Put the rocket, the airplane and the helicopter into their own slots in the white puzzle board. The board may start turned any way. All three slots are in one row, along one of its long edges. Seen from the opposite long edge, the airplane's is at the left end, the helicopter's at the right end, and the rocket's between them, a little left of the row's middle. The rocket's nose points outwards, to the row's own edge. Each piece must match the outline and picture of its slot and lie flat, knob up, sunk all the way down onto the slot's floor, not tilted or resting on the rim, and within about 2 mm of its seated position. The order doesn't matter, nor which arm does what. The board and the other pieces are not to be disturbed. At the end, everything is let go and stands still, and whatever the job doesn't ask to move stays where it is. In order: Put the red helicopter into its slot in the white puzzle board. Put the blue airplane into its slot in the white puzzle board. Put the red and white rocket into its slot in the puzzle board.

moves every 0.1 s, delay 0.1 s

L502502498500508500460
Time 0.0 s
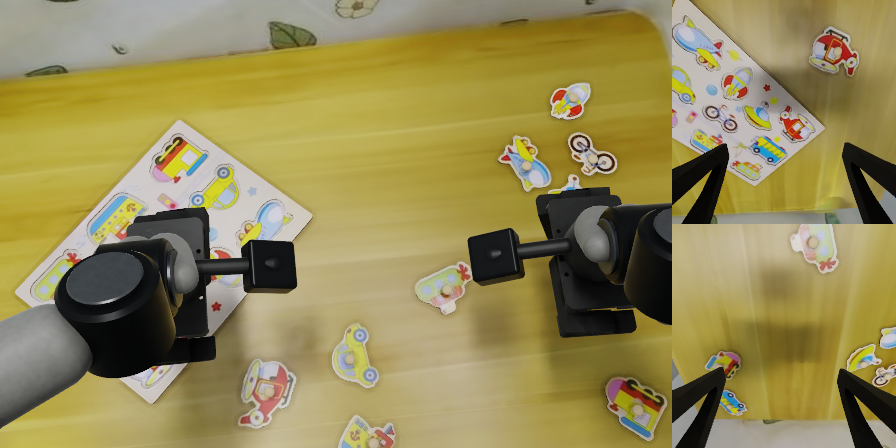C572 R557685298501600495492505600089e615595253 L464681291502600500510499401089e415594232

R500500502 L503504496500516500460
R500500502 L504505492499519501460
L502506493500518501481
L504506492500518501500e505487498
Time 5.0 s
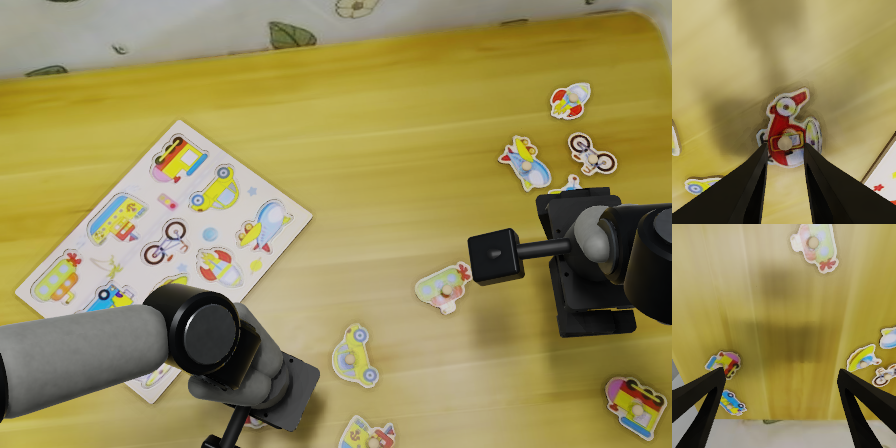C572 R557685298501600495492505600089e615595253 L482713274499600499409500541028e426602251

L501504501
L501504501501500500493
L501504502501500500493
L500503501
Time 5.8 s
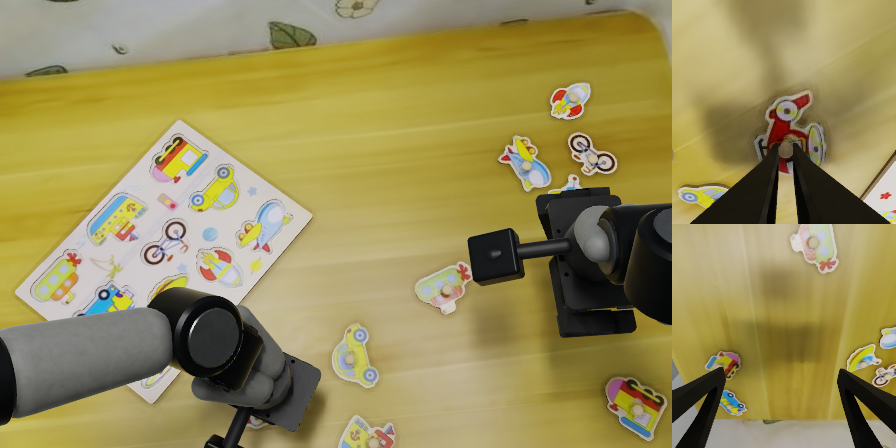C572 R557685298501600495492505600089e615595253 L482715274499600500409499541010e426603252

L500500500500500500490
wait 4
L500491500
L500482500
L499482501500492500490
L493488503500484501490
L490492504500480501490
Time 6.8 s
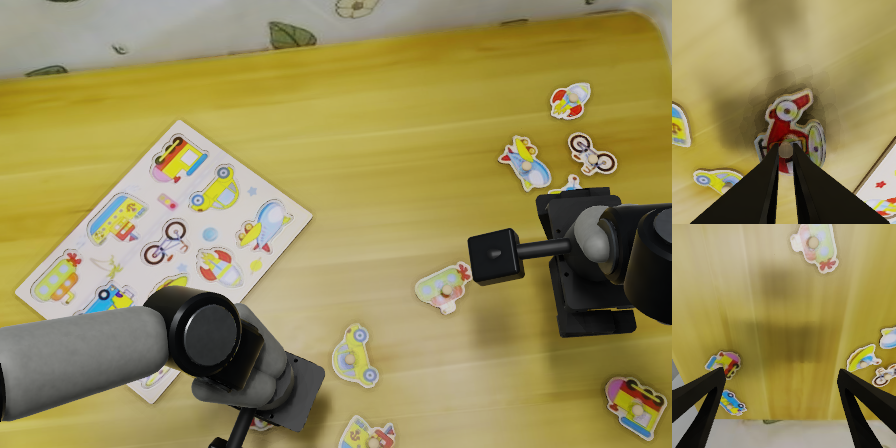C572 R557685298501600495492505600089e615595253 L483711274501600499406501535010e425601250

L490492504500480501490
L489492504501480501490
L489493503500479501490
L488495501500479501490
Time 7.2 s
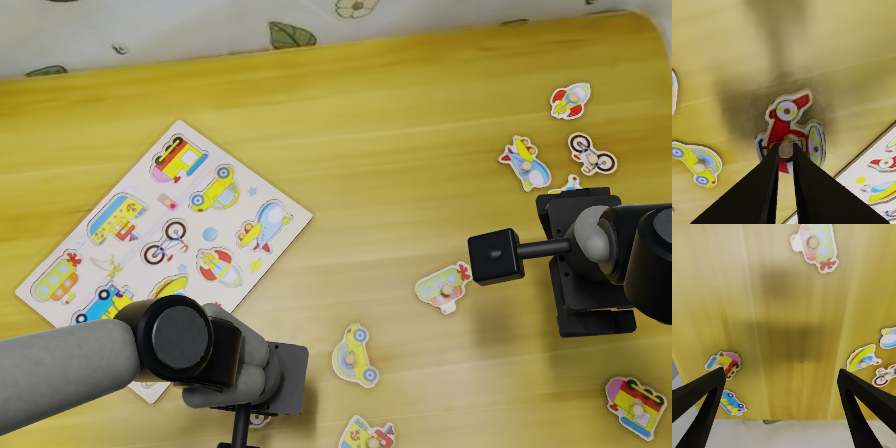C572 R557685298501600495492505600089e615595253 L480708275501600499400501508010e422598245

L488495502500480501490
L488496501499480501490
L487496502499479501490
L488496502500480501490
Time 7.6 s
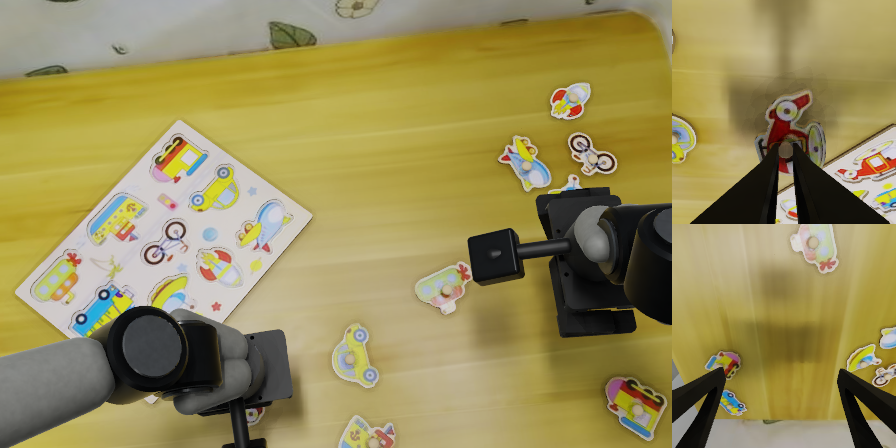C572 R557685298501600495492505600089e615595253 L476707276501600500402501480010e420597240

L488496501500480501490
L488497501499480501490
L487498501499479500490
L488497502499479500490
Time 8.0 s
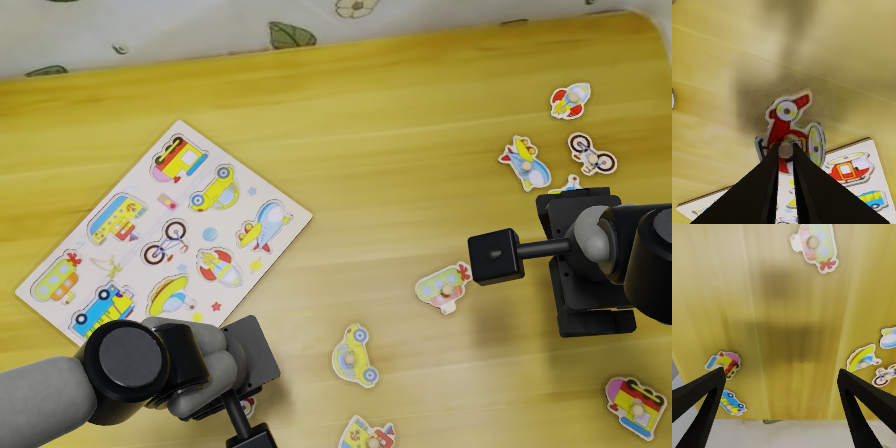C572 R557685298501600495492505600089e615595253 L472706277501600500412501453010e418596236

L488497501499480500490
L490497501500480500490
L489498501500480501490
L490499501499480500490
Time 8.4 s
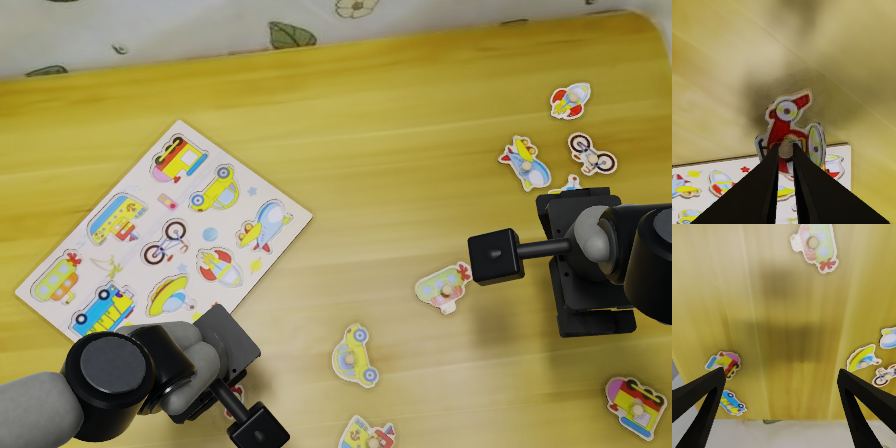C572 R557685298501600495492505600089e615595253 L467705277500600500428500430010e417595232

L490498502499480499490
L490498502500480499490
L490498502500480500490
L490499502500480500490
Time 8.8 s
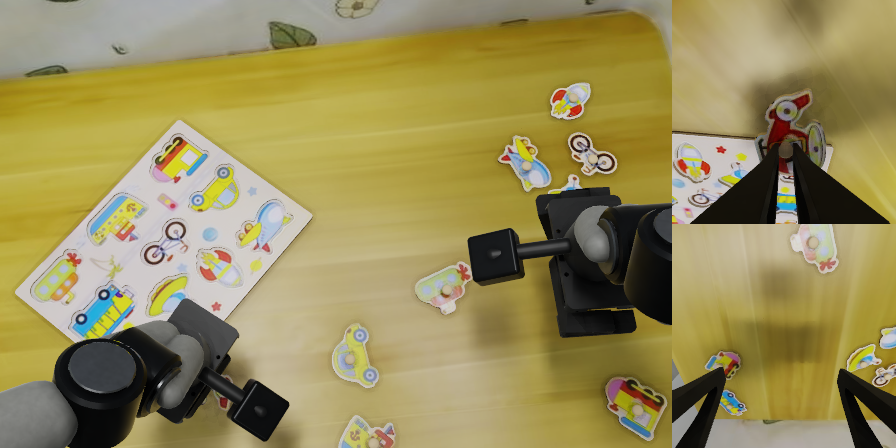C572 R557685298501600495492505600089e615595253 L463705278500600500450500413010e416595230

L491499502500480499490
L490500501499480499490
L490500501499480500490
L490499502500480500490
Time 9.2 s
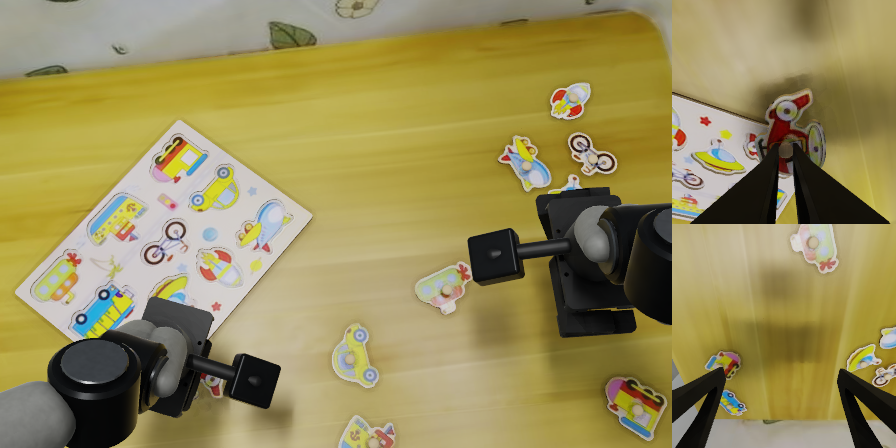C572 R557685298501600495492505600089e615595253 L459705279500600500476500403010e415596229

L492500502500480499490
L490500502500480499490
L490501501499480500490
L491501500499480500490
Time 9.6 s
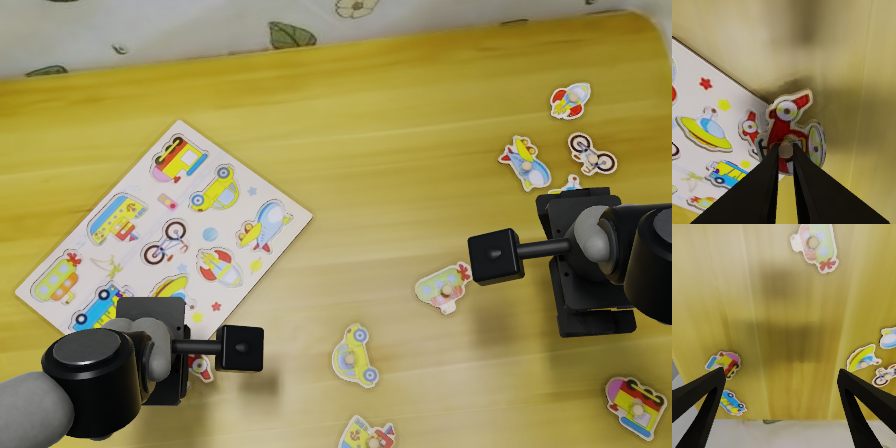C572 R557685298501600495492505600089e615595253 L455706280501600500505500400010e415598229

L492501501500480499490
L493502501500481499490
L490503501499480500490e500504503
L492504501499480500490e500505504
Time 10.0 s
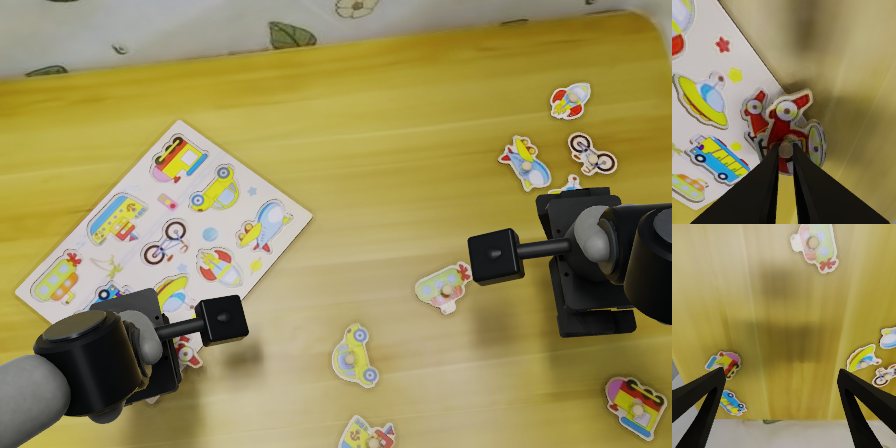C572 R557685298501600495492505600089e615595253 L451706281501600501532500405010e414601230

L492503504500480500490
L496501507501481499490
L498504499499481499490
L499506498499488500490
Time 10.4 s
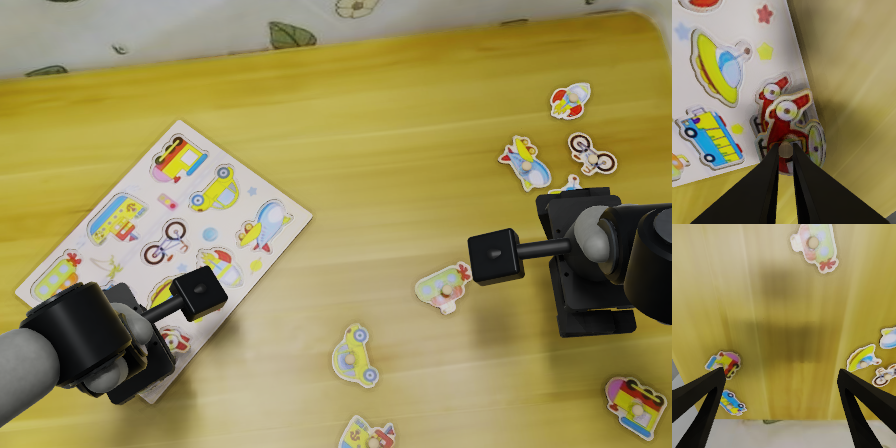C572 R557685298501600495492505600089e615595253 L448707282501600501557501418010e414604231

L501506501500496499490
L501505503
L500504505
L502504506
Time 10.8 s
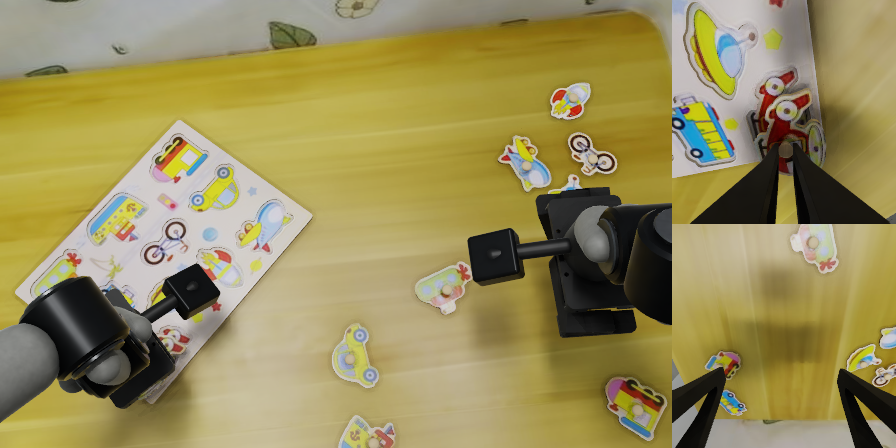C572 R557685298501600495492505600089e615595253 L447710281500600500563500423010e413606232

L503504505
L503502504
L503500503
L502499503
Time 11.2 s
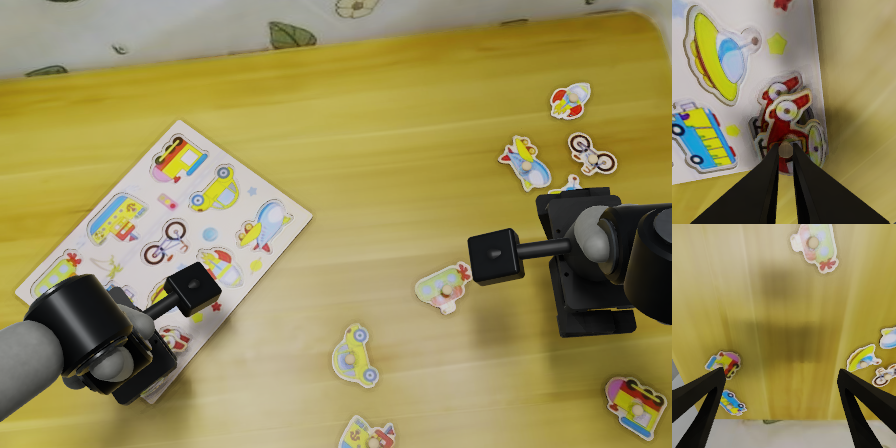C572 R557685298501600495492505600089e615595253 L447711282500600500563500423010e414608232

L502499503
L502499503
L502499503
L501499502
hold
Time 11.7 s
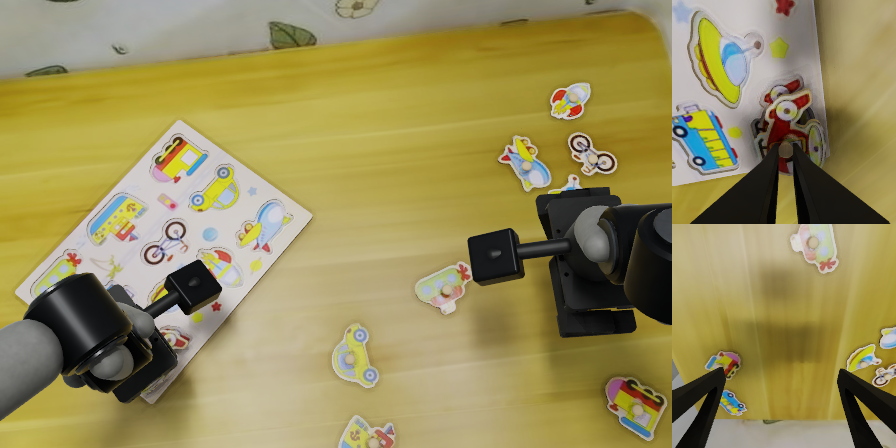C572 R557685298501600495492505600089e615595253 L448711283500600501563500422010e414608232

hold
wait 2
L500502502499501500490
L500505503
L501506503
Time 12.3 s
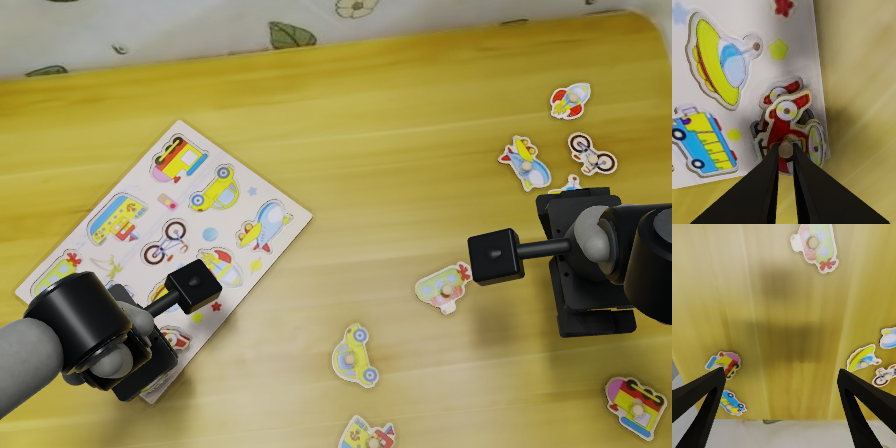C572 R557685298501600495492505600089e615595253 L448712283501600500563499422010e414608233

L501505502
L501505501
L501505501
L501504501
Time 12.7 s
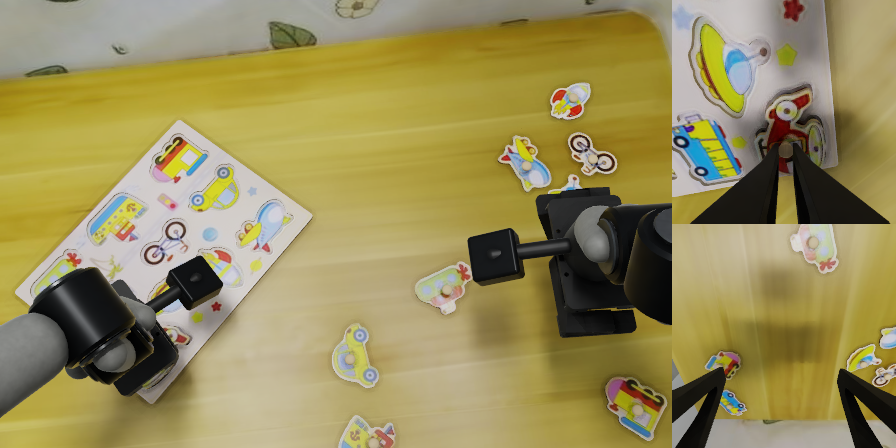C572 R557685298501600495492505600089e615595253 L447713284500600500563500422010e414610234

L501503500
L501504499
L501503499
L502502499
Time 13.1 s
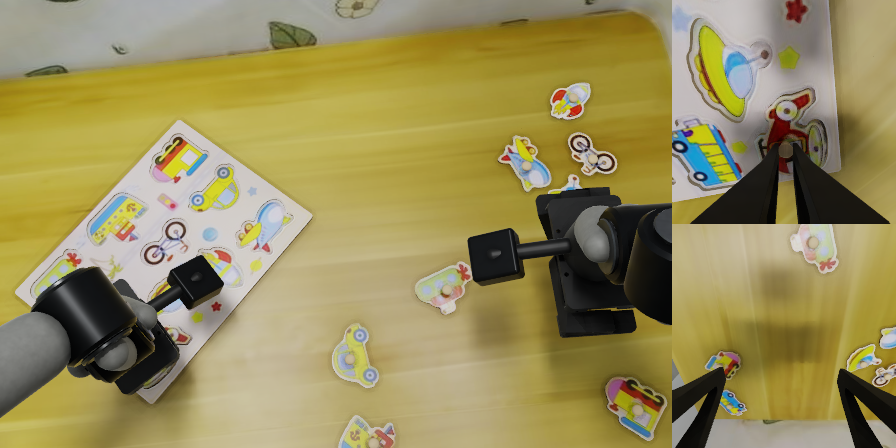C572 R557685298501600495492505600089e615595253 L447714285501600500563500422010e414611234

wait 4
L501501499500501500514
L501501499500501499511
L500500500500500500509
hold
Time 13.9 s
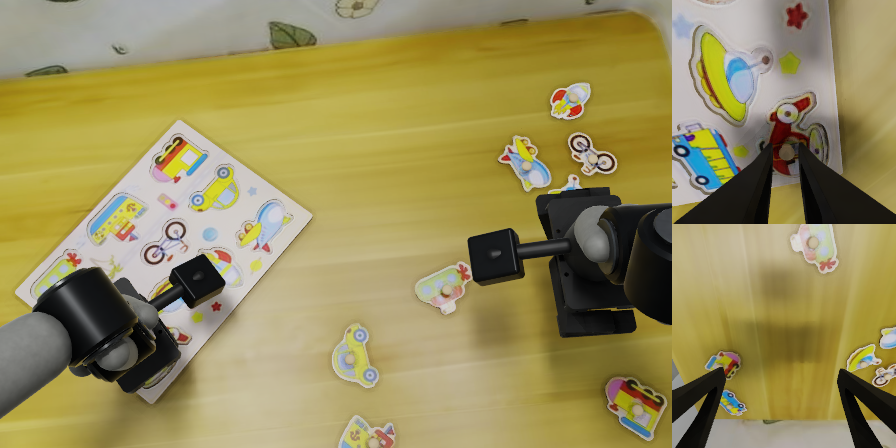C572 R557685298501600495492505600089e615595253 L448715285501600501562500421020e414611234

hold
hold
R500503513500505500460 L500491499500500500516
R500507526501509500460 L500482500500500500516
R500510535501510500460 L498475501500505500510
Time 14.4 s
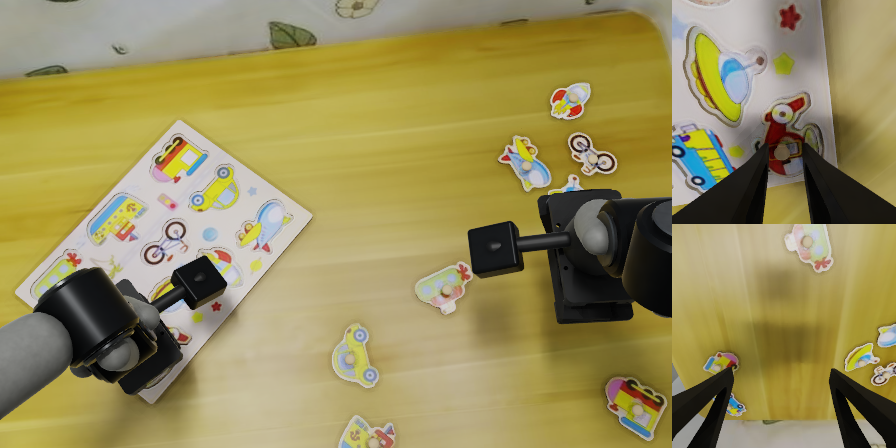C572 R557686301501600496496504600066e614597255 L449713285502600500562499422030e414610234

R498512532500509501481 L492473501501510501500
R498510529500508501500 L492476501501511501500
R498510528499508501500 L487473501501511501500
R497512529499508501500 L482469501502513501500
